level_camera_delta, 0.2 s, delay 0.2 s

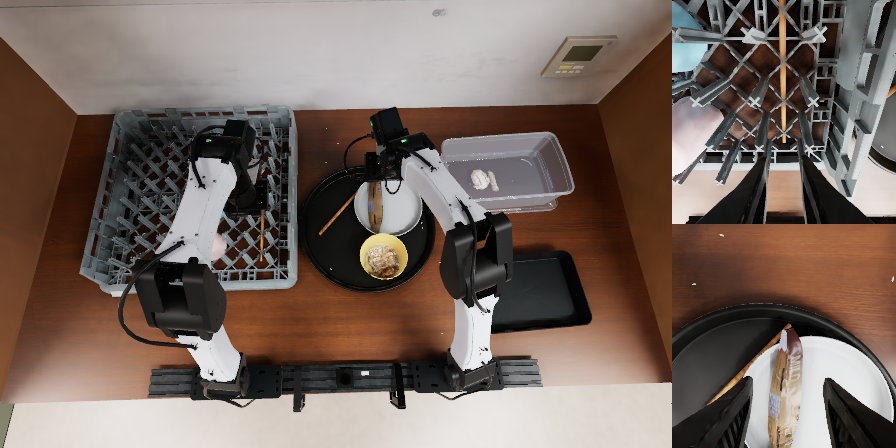R 115 810 458, -8 93 36, 99 5 9, 50. L -191 761 322, 0 100 -1, 100 0 4, 23. Camera 919, 0 93 36, 100 0 0

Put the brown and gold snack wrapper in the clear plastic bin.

R496542497494507497501 L500500500500500500501
